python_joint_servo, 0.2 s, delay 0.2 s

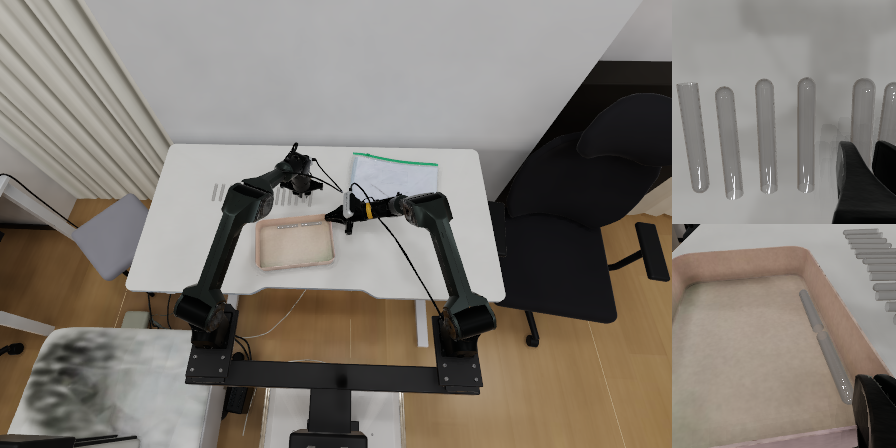R joints 17 162 -97 -84 -65 29, 392 35 54, -1 94 -35, 100 1 -1, 4. L joints -22 153 -119 8 50 -25, 494 132 35, 13 2 -99, -1 -100 -2, 11. Camera -187 -24 1106, 47 3 -88, 4 -100 -1
right.servo_j([0.302, 2.834, -1.687, -1.471, -1.134, 0.500])
right.gripper.move(0.004)
left.servo_j([-0.390, 2.673, -2.072, 0.139, 0.872, -0.438])
left.gripper.move(0.011)

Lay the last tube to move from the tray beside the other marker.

right.servo_j([0.304, 2.837, -1.682, -1.481, -1.111, 0.503])
right.gripper.move(0.003)
left.servo_j([-0.375, 2.723, -2.118, 0.122, 0.883, -0.415])
left.gripper.move(0.000)
